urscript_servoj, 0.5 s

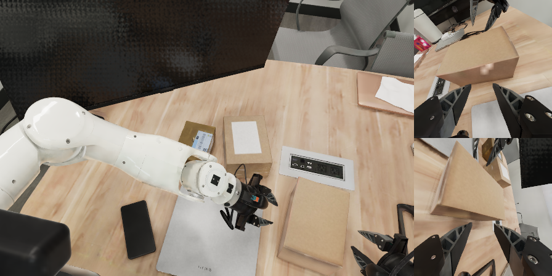R joints -123 -41 137 -80 -6 -51 60, 322 -528 123, 67 41 -62, 69 -4 72, 44. L joints 5 -97 29 -76 -67 13 -5, 358 -303 98, 10 -74 -67, -94 16 -31, 45. Camera 33 -205 839, 57 14 -81, 24 -97 0
servoj([-2.1515, -0.7188, 2.3894, -1.3998, -0.1027, -0.8911, 1.0479]) # right
rq_move(113) # right
servoj([0.0860, -1.7016, 0.5082, -1.3195, -1.1661, 0.2227, -0.0807]) # left
rq_move(111) # left

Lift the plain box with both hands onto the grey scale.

servoj([-2.1259, -0.7494, 2.2725, -1.4529, -0.2533, -0.7914, 0.9644]) # right
rq_move(115) # right
servoj([0.1618, -1.8316, 0.4885, -1.1451, -1.1331, 0.2423, -0.1218]) # left
rq_move(110) # left
